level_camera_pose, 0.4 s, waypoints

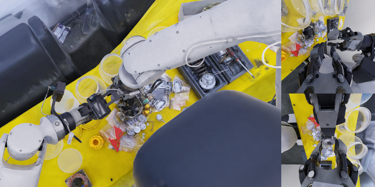R -76 778 123, -33 92 -22, -55 0 83, 39. L -121 751 97, 70 54 47, 45 -84 30, 17. Camera 979, 0 98 17, 100 0 0
R481695281467592478445500583039 L470688274570554547545416530017

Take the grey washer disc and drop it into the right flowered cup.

R481695281467592478445500583000 L476693278570554547545416530016
